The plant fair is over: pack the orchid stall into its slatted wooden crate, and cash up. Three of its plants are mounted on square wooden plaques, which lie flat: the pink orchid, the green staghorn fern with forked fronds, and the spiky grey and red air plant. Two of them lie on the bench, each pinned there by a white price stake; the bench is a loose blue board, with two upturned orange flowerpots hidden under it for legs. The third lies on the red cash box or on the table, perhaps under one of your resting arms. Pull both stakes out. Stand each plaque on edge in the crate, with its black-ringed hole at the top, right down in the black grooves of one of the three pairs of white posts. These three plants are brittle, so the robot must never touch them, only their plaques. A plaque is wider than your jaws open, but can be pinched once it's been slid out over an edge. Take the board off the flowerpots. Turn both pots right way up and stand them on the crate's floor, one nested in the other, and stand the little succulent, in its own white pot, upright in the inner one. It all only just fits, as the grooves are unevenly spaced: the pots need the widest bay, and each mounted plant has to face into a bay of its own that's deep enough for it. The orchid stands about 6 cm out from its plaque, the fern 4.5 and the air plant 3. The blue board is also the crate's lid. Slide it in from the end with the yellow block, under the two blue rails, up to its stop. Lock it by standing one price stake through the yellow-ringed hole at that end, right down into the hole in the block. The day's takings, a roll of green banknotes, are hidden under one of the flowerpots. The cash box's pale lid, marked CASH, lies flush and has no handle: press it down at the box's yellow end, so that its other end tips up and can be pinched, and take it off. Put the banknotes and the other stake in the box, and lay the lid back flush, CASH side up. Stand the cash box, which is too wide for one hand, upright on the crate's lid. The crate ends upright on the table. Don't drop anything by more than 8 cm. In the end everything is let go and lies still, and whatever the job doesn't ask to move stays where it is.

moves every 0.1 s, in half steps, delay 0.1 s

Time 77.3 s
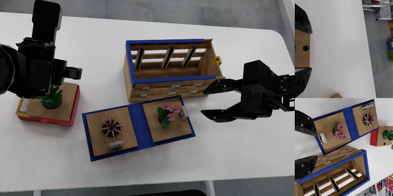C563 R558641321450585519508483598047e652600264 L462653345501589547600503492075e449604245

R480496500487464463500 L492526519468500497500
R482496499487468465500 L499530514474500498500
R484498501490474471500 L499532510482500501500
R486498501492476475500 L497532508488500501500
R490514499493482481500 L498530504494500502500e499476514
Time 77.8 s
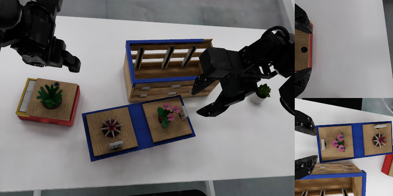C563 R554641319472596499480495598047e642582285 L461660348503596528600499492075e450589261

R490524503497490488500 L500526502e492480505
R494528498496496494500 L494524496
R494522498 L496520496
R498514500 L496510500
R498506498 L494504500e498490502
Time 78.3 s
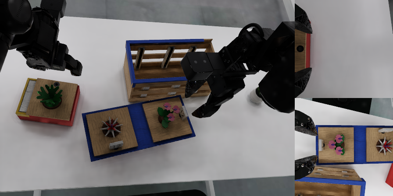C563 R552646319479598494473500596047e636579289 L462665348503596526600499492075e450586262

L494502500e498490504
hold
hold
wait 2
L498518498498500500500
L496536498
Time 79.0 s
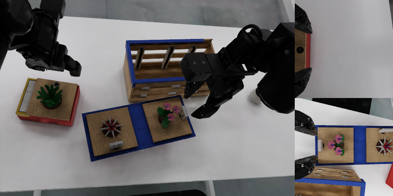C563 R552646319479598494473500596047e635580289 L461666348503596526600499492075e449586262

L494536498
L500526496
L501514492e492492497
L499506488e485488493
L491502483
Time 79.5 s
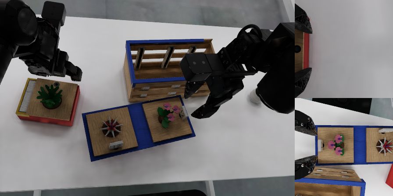C563 R552646319479598494473500596047e635580289 L461672347503597525600499493075e448586261

L497500486
L501502484
L499502482
R498518498 L500502480
R494532498 L499502482
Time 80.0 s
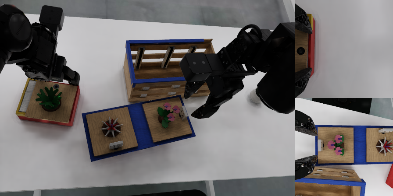C563 R551646320479598495473499596047e635580289 L460672343502597526600500492076e445586258

R494528494 L499502486e487488493
R496520496 L499502488e486484495
R496518498 L495502488
R496520498 L499502490
R496516498 L499504490
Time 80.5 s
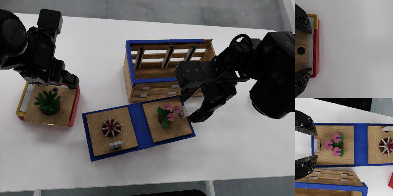C563 R550652319479598495473499596047e634583288 L460671341502597526600500492076e442585256

R498514498 L501504490
R498508498500500500473 L499504486
R498504498500500500473 L499504484
R498500500500500500479 L499504486
R500500500500500500488 L501504490
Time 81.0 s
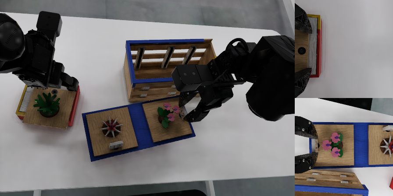C563 R550655319479598495473499596033e634585288 L460671339502597526600500492076e441585254

R500500500500500500488 L501504492e496492500
R500500498500500500488 L500504494e496490502
L500506494
L500504494
L500504494
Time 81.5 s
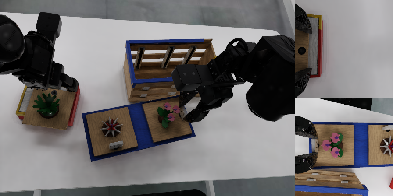C563 R550655319479598495473499596033e634585288 L460671338502597526600500493076e440583253

L500504496
L500504496
L500504496
L500504496
L500504498
hold
L500502498
L500502498
L500502498
L500502498
hold
L500474506
L501444512
L502402520507496489460
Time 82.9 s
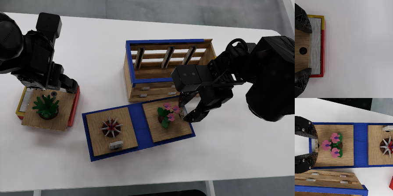C563 R550655318479598495473499596033e634585288 L459669337502597523600500492077e439582253

L505378518510490477460
L492372501512484471460
L495374488517482465472
L490416453517480459485
L490456427518478453493
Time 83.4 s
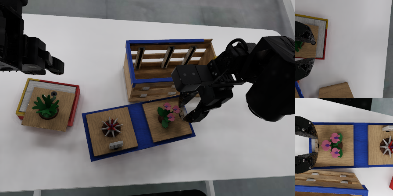C563 R550655318479598495473499596033e634585288 L462640333528589535595469503028e430571239

L488494401514478455500
L491510393514478455500
L493522385512480455500
L492528379509480457500
L493532387510480455500
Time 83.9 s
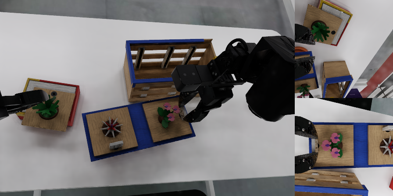C563 R550655318479598495473499596033e634585288 L460640309555563556569429512026e421554208

L494534397510480453500
L495550431510478453500
L495564461510478453500
L496576494512480455500
L495582516511482459500
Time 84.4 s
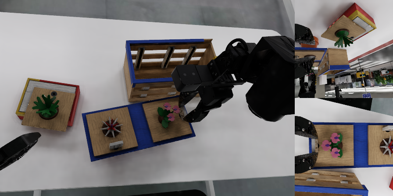C563 R550655318479598495473499596033e634585288 L459652294563528572529405512026e422557205

L496574526511484465500
L496566528509486469500
L503546532508490479500
L513532539505492488500
L513510535504496494500
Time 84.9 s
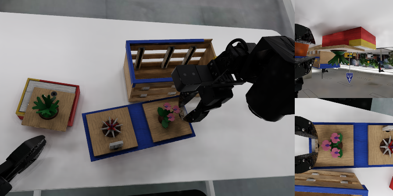C563 R550655318479598495473499596033e634585288 L460666299560509580505400508026e425580213

L514498529
L504492520
L503492514
L499492512
L499492512
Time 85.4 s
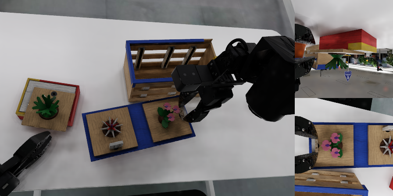C563 R550655318479598495473499596033e634585288 L462668302559507580503400507026e426584215

L499492512
L501492510
L502494506
L502496504
hold
hold
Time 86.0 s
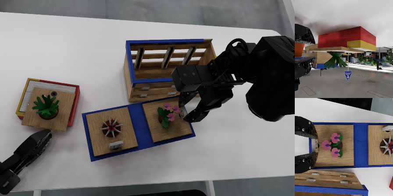C563 R550655318479598495473499596033e634584288 L462667304559506581503400506026e426584216

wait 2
R500494500
R500486500
R500480500
R498478500
R498480502
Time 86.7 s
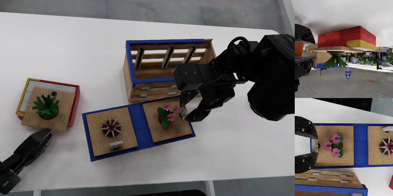C563 R550653318480598495473500596033e634584288 L462667304559506581503400506026e426584216

R498480502
R498486502
R496492500
R498496494
R501496488
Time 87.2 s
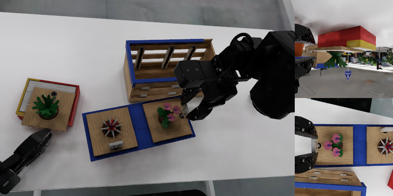C563 R550650318479598495473500596033e634583288 L462667304559506581503400506026e426584216

R503496482500502502490
R504498478500506504490
R504498478500506504490
R504498478500506504490
R504498478500506504490
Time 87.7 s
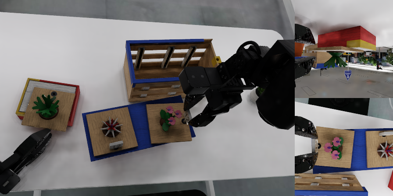C563 R552650314478597495477499597033e637584287 L462667304559506581503400506026e426584216

R506500478498506506490
R506498478500506506490
R506498478500508504490
R499498484 L509502513
R499498492 L518502526
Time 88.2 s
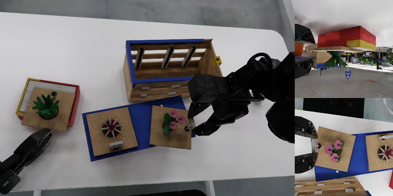C563 R554650308474597496484500599033e640588284 L462667305559507581503400506026e427585216

R498492498 L526500530
R498488500 L522502526
R498486502 L517502519
R498484502 L509500511500500500474
R498482502 L504500502500500500474
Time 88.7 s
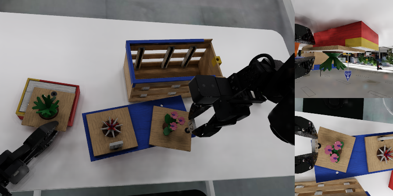C563 R554649307474597496484500599033e640588284 L466667310559507581503400506022e427586218

R498480502 L504500500500502500482
R498480502 L502504500500502500493
R498480502 L500504498500500500493
R498480502 L502504496500500502493
R498486502 L502504496
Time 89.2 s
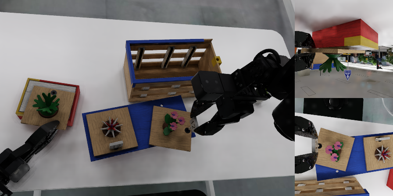C563 R554645307474597496484500599033e640586285 L466667311559506581503400505007e428587218

R496494502 L502504496
R498496500 L502504498
R498496500 L502504498
R498496500 L502504498
R498496500 L502502498
R498496500
hold
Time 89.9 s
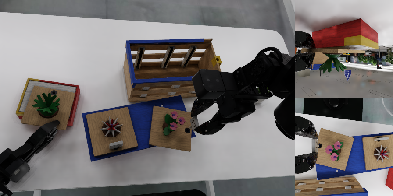C563 R554644307474596496484499599033e640584285 L466667311559506581503400505007e427587218

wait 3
R503466510
R508434523
R523420560502508500490
R535424583502516500490
R546450606502528498490
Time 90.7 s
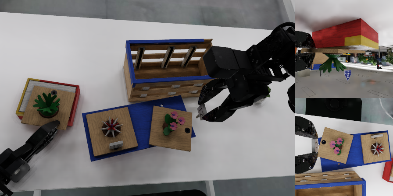C563 R557632314474596496486501599033e641577288 L466667311559506581503400505007e427586218

R551476614500534498490
R555494615500538498490
R553498615500538498490
R551500616500540498490
R551500616500544498490
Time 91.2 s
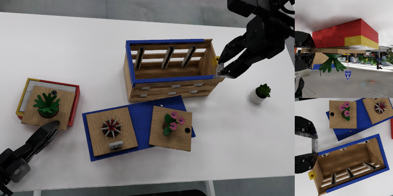C563 R570627342475597504517500599033e639570290 L466667311559506581503400505007e427586218

R544500598500552498490
R536500579498556496490
R520498554494546500490
R508498523502530498490
R509500513506536494490e495392510
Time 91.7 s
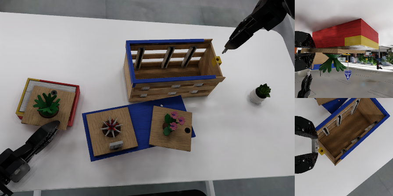C563 R578628363479597510555503583033e628565295 L466667311559506581503400505007e427586218

R509494507504544494490e487394507
R513490511504554494490e475412508
R507500511502550496490e475440506
R501510508502544496490e477466506
R503516508502532498490e486482503
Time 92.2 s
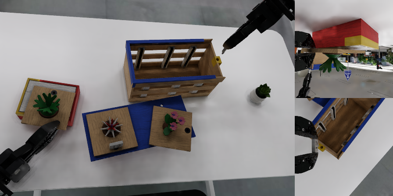C563 R580631365484598515570501571033e627556296 L466667311559506581503400505007e427586218

R506520506500518498490
R510514503500506498490
R502504500
R502504500
R504504502
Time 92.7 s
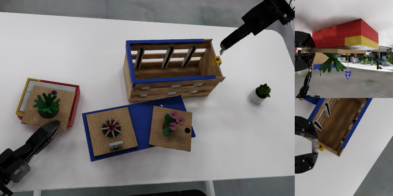C563 R580633365486598517577500563033e625554296 L466667311559506581503400505007e427586218

R504504502
hold
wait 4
R500510500
R500518500
R502524498
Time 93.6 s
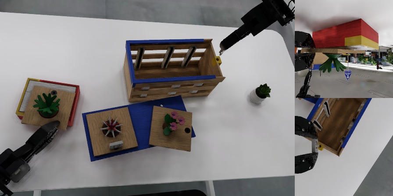C563 R580635366486598517578500563033e625554296 L466667311559506581503400505007e427586218

R502524498
R500520498e504488498
R500516500e504482500
R510512503
R504514498
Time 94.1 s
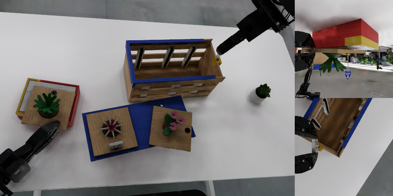C563 R580640366486598517578500563033e626554296 L466667311559506581503400505007e427586218

R500514498
R500514498
R500514498e500492500
R498514500e500490500
R502510500
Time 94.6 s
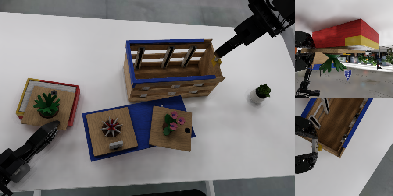C563 R581644366486598517578500563033e626555296 L466667311559506581503400505007e427586218

R498504500
hold
hold
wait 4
R498498498500500500516 L500474500502500500493
R498498498500500500516 L502446502504500502493
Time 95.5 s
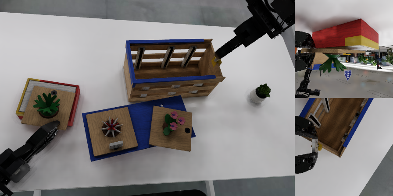C563 R581645366487598517578500563034e626554296 L466667310559507581504400506007e427586217

R502466494500502500513 L509430517527496512493
R505436488500502500506 L513422535548494522493
R477422490495516508482 L528426532552494524493
R451432486489530515481e472470504 L525428534552492524493
R435440483485534517485e467474505 L528430532552494522493
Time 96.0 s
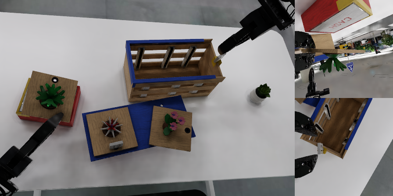C563 R577634362484598514582505556039e626550296 L470654313556495582523405478007e426583215

R447442486485534513493 L524430532552494524493
R441444483485534515500 L525432536552494526493
R441446483485536515500 L529434538550494528493
R443448481485536513500 L533440545546492532493
R446448478483534513500 L534442549545490536493
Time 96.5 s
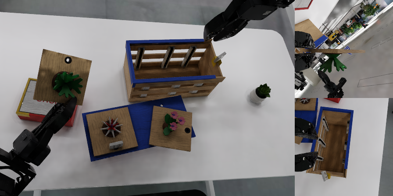C563 R560619357473596507594525525029e623548296 L479641320558476578547432444007e430592218

R444448475483534515500 L540444551543488538493e528542520
R428446470482534521500 L542450552541488539493e528540524
R424440468482534523500 L538448553543488538493
R428438472484530521500 L538448553543488540493
R438446475484528519500 L540448553541490539493
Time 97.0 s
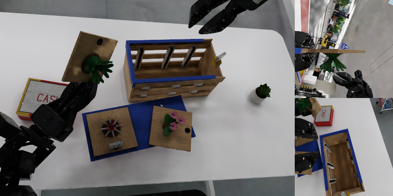C563 R543604351461592503591539485029e627561296 L492631333561471574572482433007e437601225

R440450475487528517500 L540448553539490539493
R446456478487526513500 L536448551539488537493
R452460478489522511500 L534450547537490533493
R459466481491518509500 L529452544532492529493
R465470483493514509500 L523452542530492524493
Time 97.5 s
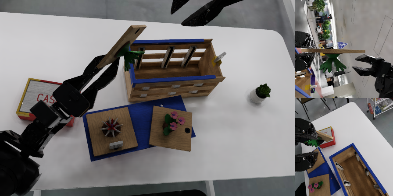C563 R531594347453588504580545461029e626565296 L503625342565472570576524439007e442604235

R471476486493512507500e480522500 L517458533524494520493
R475480488494510506500e478524500 L514462527519496516493
R479484488494508506500 L506466521515496511493
R487486493496506504500 L505470518513498507493
R492492495 L503474512508500501493
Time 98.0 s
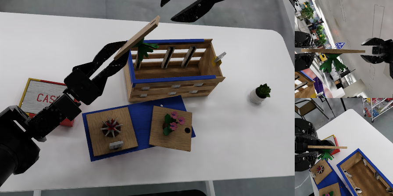C563 R524589345448585505573547450029e622568296 L508621348568472568572546448007e444602240

R496496496 L497476508
L496478506
L496478506
L496478506
L494480506
L496484506
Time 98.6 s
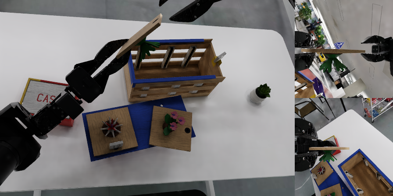C563 R524589344448585505573547450029e622568296 L508619348567471568572547448007e444603241

L498492504
L498496502
hold
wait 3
R494514502
R488526503502502500500
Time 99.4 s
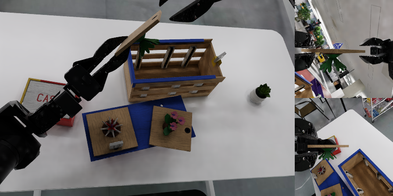C563 R523589344448585505573547450029e622568296 L507618349567470568572547449007e444602241

R484532503
R488522497
R490516499
R492518501500502500500e490518497
R490520501e488518497
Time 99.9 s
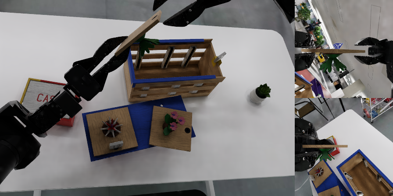C563 R521593345448585506572548450029e621570296 L507618349567470568572547449007e444602241

R490518499
R492514501
R492518501502502498500
R494514500
R494508498500500500472
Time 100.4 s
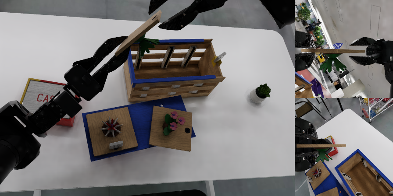C563 R519597345448585507572548449029e619572295 L507618349567470568572547449007e444602241

R496506500500500500472
R498506500500500500480
R498504500498500500494
R498504500498500500494
R498504500500500500494
